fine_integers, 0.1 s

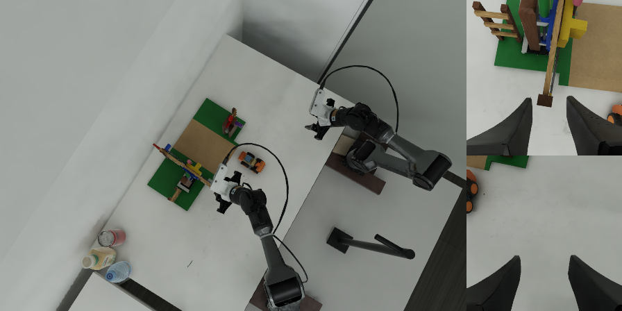R 223 -299 159, 47 7 -88, 15 -99 0, 46. L 380 66 149, 51 5 -86, 9 -100 -1, 33. Camera 291 131 1440, 8 -14 -99, -86 -50 0
22327,-29939,15917,-30026,-2278,-7607,4610,37983,6588,14905,-29970,-1335,-8236,3288

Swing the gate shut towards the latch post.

22317,-29914,15907,-30033,-2275,-7594,4628,38313,6960,13677,-29882,-1593,-8013,3270
